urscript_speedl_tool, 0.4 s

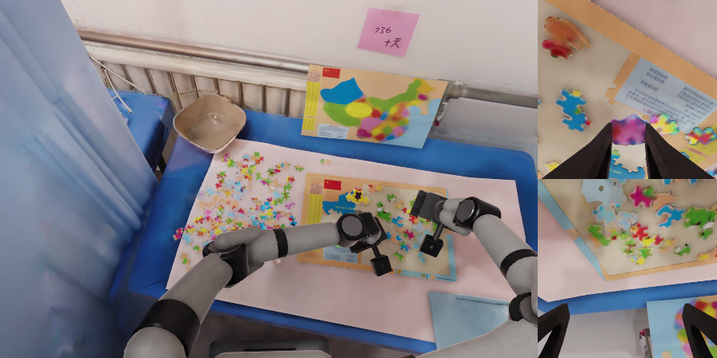R 439 944 424, 18 90 39, -91 0 42, 89. L 247 1045 376, -3 100 9, -93 1 -37, 25. Camera 1101, 0 87 49, 100 0 0

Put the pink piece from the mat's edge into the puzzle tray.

speedl(in_tool([0.000, 0.000, 0.000, 0.00, 0.00, 0.00]), a=5) # right
rq_move(0) # right
speedl(in_tool([-0.002, 0.003, 0.002, 0.00, 0.00, 0.00]), a=5) # left
rq_move(194) # left
